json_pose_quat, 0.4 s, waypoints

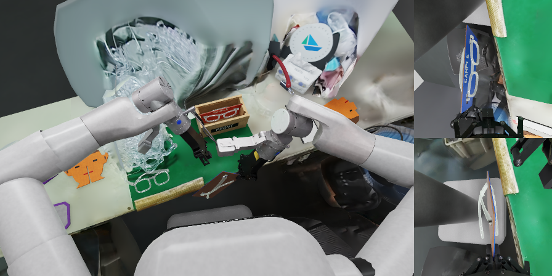R 258 -105 130, -25 45 -86, 96 4 -26, 2. L 325 -14 179, -42 -45 -79, 90 -7 -44, 0. Camera 119 20 844, 37 -5 -93, -15 -99 0
{"right": {"position": [0.258, -0.105, 0.130], "rotation": [0.258, -0.689, -0.673, -0.071], "gripper": 0.002}, "left": {"position": [0.325, -0.014, 0.179], "rotation": [0.006, 0.654, 0.684, -0.325], "gripper": 0.000}}

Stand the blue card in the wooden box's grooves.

{"right": {"position": [0.258, -0.106, 0.131], "rotation": [0.257, -0.691, -0.672, -0.071], "gripper": 0.000}, "left": {"position": [0.306, -0.015, 0.178], "rotation": [0.032, 0.649, 0.696, -0.306], "gripper": 0.022}}
